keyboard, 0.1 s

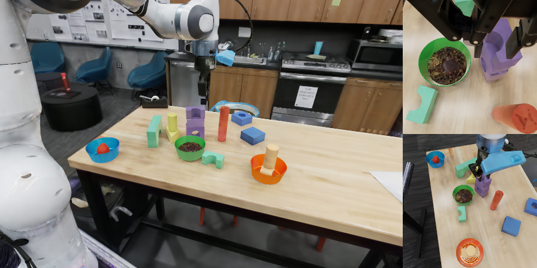R 17 307 785, 1 100 -2, 17 2 99, 35. Camera 505, 1 50 86, 100 -2 0

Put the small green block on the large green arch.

> d4 f3 s10 e1 x1
